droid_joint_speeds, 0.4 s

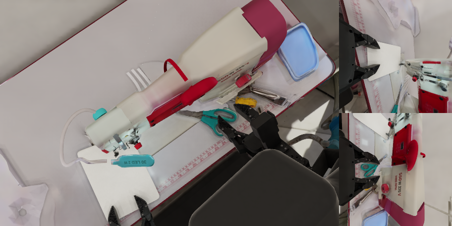R joints 66 -9 14 -159 -2 37 -18, 232 -176 127, 76 0 -64, 0 -100 0, 45. L joints 61 16 -7 -126 2 4 5, 211 176 18, 82 -16 -55, -20 -98 -1, 61. Camera 174 58 1093, 15 -11 -98, -59 -81 0

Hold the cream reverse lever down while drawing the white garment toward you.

[-0.02, -0.05, 0.01, 0.00, -0.06, 0.00, -0.07, 0.59, -0.01, 0.10, -0.05, 0.00, 0.09, -0.01, 0.09, 0.44]
